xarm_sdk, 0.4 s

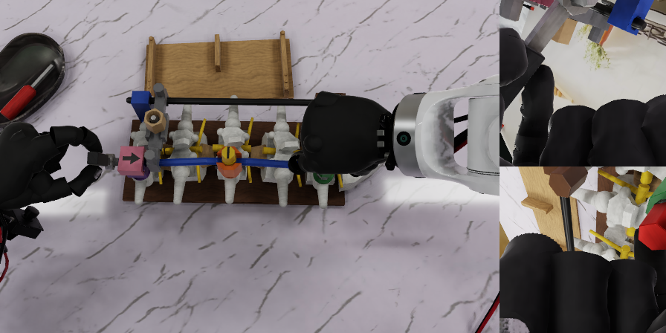R 376 -92 136, 0 -1 -100, -50 -87 0, 15, tips -10 -131 204, -4 -148 196, -24 -125 103, -9 -127 94, 10 -120 89. L 371 201 149, 2 -97 -23, 90 -8 42, 11, tips 3 150 190, 4 160 183, -15 136 94, 0 135 82, 16 127 79. Camera 151 -2 700, 35 2 -93, 0 -100 -2
right.set_servo_cartesian([375.9, -91.7, 136.0, 179.7, -0.4, -29.7])
right.set_gripper_position(134)
right.move_thumb(-10.3, -131.2, 204.3)
right.move_index(-4.2, -148.4, 196.1)
right.move_middle(-24.2, -124.9, 103.2)
right.move_ring(-8.6, -126.9, 94.0)
right.move_little(9.8, -120.1, 89.3)
left.set_servo_cartesian([371.3, 200.6, 149.4, 118.2, 61.3, 26.3])
left.set_gripper_position(100)
left.move_thumb(3.2, 150.5, 190.2)
left.move_index(4.2, 159.7, 183.2)
left.move_middle(-14.8, 135.7, 94.0)
left.move_ring(0.3, 135.5, 82.4)
left.move_little(15.9, 126.5, 79.4)

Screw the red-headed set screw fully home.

right.set_servo_cartesian([376.5, -91.0, 134.9, 179.7, -0.3, -42.6])
right.set_gripper_position(0)
right.move_little(9.7, -120.1, 89.2)
left.set_servo_cartesian([369.7, 199.4, 147.6, 118.7, 61.5, 26.6])
left.set_gripper_position(0)
left.move_thumb(2.4, 149.8, 190.9)
left.move_index(4.0, 160.0, 183.4)
